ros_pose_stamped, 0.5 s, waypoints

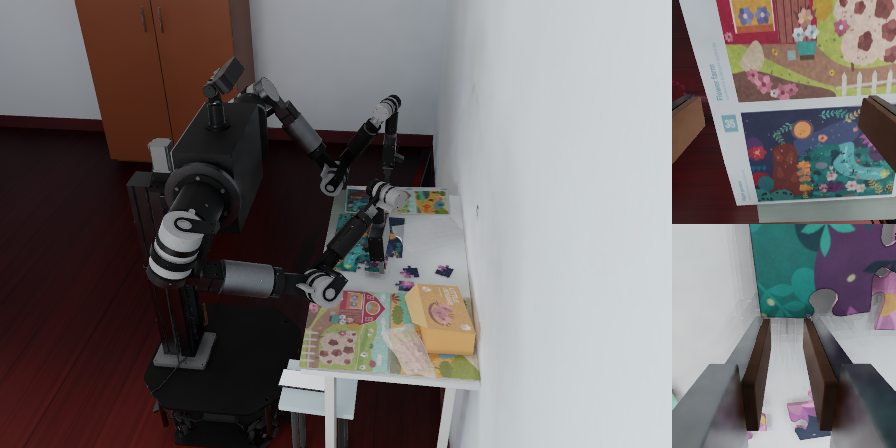R 482 -8 30, 11 0 -99, 10 100 1, 15. L 479 468 90, -2 -1 -100, -3 -100 1, 74. Camera 495 -1559 1255, -8 82 -56, 99 10 0
right_pose: {position: {x: 0.4823, y: -0.0076, z: 0.0296}, orientation: {x: 0.050, y: 0.997, z: 0.001, w: 0.057}}
right_gripper: {position: 0.0152}
left_pose: {position: {x: 0.4792, y: 0.4678, z: 0.0901}, orientation: {x: 1.000, y: -0.014, z: -0.009, w: 0.004}}
left_gripper: {position: 0.0740}

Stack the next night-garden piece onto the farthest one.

right_pose: {position: {x: 0.5734, y: -0.0726, z: 0.0316}, orientation: {x: 0.046, y: 0.995, z: -0.001, w: 0.086}}
right_gripper: {position: 0.0103}
